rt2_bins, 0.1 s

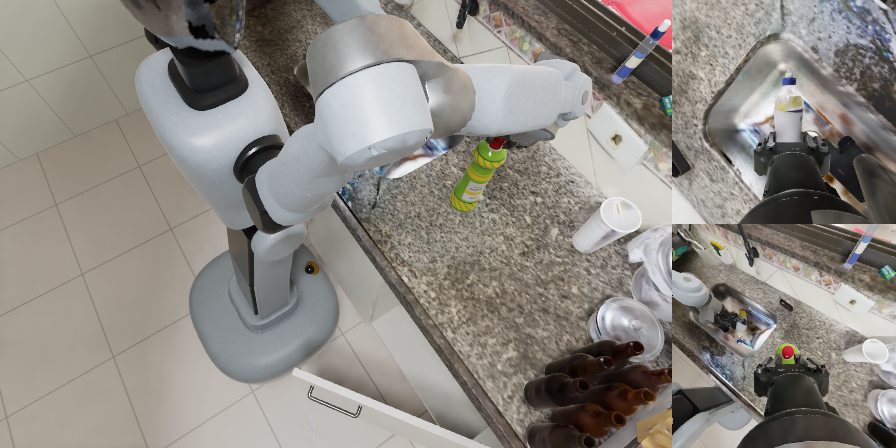R 463 -279 293, 34 27 -90, 56 -83 -3, 27. L 486 80 -18, 10 -14 -98, -69 70 -17, 52. Camera -114 -562 999, 24 38 -89, 85 -53 0

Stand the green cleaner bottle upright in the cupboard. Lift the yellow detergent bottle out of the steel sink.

0 105 126 130 128 131 141 255 122 116 145 108 137 134 225
